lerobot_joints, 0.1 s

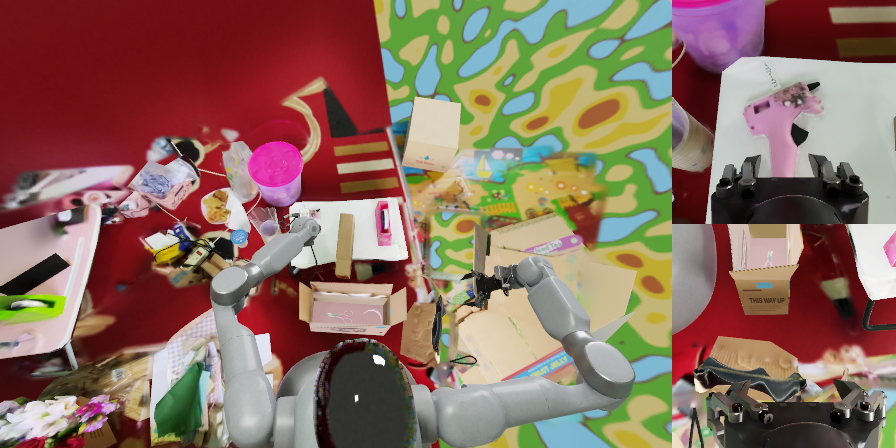R joints 43 9 -100 78 32 11 -65, 384 -450 310, 4 47 -88, 99 -10 -1, 95. L joints -13 -68 68 -56 -125 29 -42, 707 135 236, 44 1 -90, 5 -100 1, 55. Camera 43 35 1579, 46 -1 -89, -3 -100 0
{"right_j1.pos": 43.0, "right_j2.pos": 8.6, "right_j3.pos": -99.7, "right_j4.pos": 78.4, "right_j5.pos": 31.9, "right_j6.pos": 11.5, "right_j7.pos": -65.0, "right_grip.pos": 99, "left_j1.pos": -12.5, "left_j2.pos": -67.9, "left_j3.pos": 68.0, "left_j4.pos": -55.6, "left_j5.pos": -125.0, "left_j6.pos": 28.6, "left_j7.pos": -42.2, "left_grip.pos": 57}

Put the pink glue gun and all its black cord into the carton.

{"right_j1.pos": 43.0, "right_j2.pos": 8.6, "right_j3.pos": -99.7, "right_j4.pos": 78.4, "right_j5.pos": 31.9, "right_j6.pos": 11.5, "right_j7.pos": -65.0, "right_grip.pos": 100, "left_j1.pos": -13.7, "left_j2.pos": -68.7, "left_j3.pos": 71.8, "left_j4.pos": -54.4, "left_j5.pos": -126.5, "left_j6.pos": 27.7, "left_j7.pos": -40.2, "left_grip.pos": 15}
